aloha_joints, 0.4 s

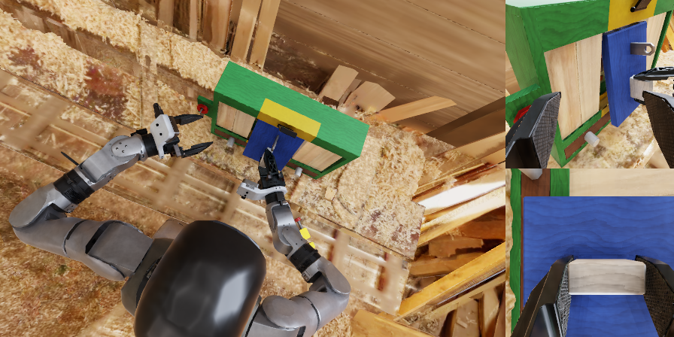R joints -44 -43 72 -9 -24 25 -16, 330 -6 116, 77 60 -20, 23 2 97, 44. L joints 14 63 10 -29 -57 6 -22, 278 147 219, 76 -63 -14, -64 -77 0, 60. Camera 71 32 857, 28 -3 -96, 46 -87 16
[0.244, 1.094, 0.167, -0.506, -0.996, 0.101, -0.384, 0.73, -0.760, -0.755, 1.264, -0.158, -0.420, 0.441, -0.277, 0.54]

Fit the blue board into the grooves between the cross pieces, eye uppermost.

[0.244, 1.094, 0.167, -0.506, -0.996, 0.101, -0.384, 0.72, -0.762, -0.754, 1.262, -0.147, -0.411, 0.434, -0.278, 0.00]
